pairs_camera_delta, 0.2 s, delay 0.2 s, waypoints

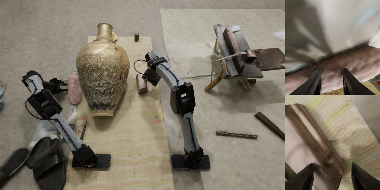R 43 -87 1072, -19 31 93, 83 56 -2, 57. L -514 -49 1097, 50 3 86, -19 -97 14, 33. Camera 950, 0 -51 -86

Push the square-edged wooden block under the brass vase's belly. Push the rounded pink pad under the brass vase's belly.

R: position x=+10 y=-14 z=-4 rotation rx=-2.6 ry=+0.6 rz=+23.3 grip=-3 | L: position x=+35 y=-13 z=+8 rotation rx=-0.3 ry=+1.0 rz=+0.8 grip=-1
